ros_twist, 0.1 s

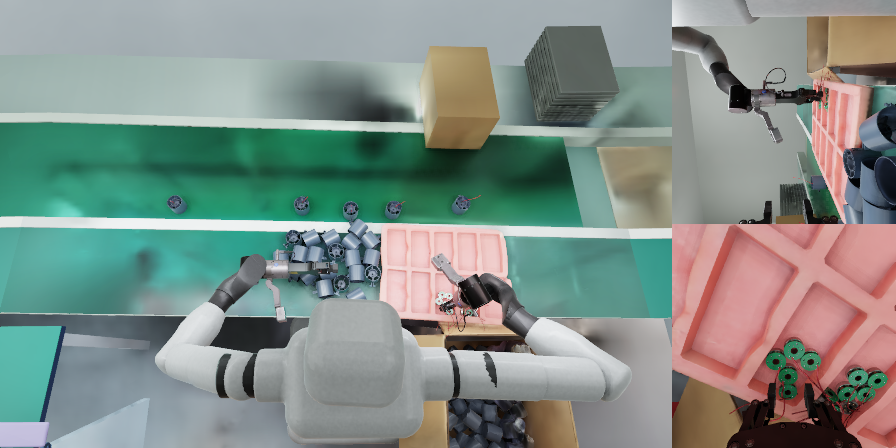R 194 -335 56, 0 0 -100, 43 -90 0, 31. L 291 43 173, 1 -100 0, -1 0 -100, 35. Camera 32 29 1347, 32 0 -95, 0 -100 -1

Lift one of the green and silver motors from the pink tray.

right_twist: {linear: {x: -0.007, y: 0.001, z: -0.034}, angular: {x: 0.00, y: 0.00, z: 0.00}}
right_gripper: {position: 0.030}
left_twist: {linear: {x: 0.000, y: 0.000, z: 0.000}, angular: {x: 0.00, y: 0.00, z: 0.00}}
left_gripper: {position: 0.034}
